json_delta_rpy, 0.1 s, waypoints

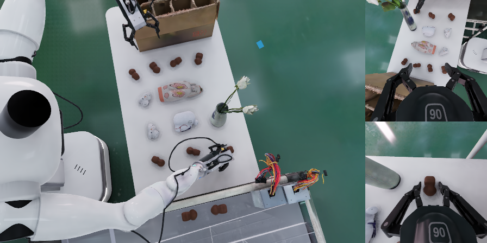R 643 -67 24, 65 31 -69, 26 -95 -17, 56. L 354 401 287, 26 -47 -84, -94 -32 -12, 98. Camera 404 -215 1333, 4 24 -97, 99 -15 0

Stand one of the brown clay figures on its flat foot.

{"right": {"rotation": {"roll": 0.5, "pitch": -0.4, "yaw": 0.0}, "grip": 0.14}, "left": {"position": {"x": -0.2, "y": -0.3, "z": 0.0}, "rotation": {"roll": 0.1, "pitch": 0.0, "yaw": 0.0}}}
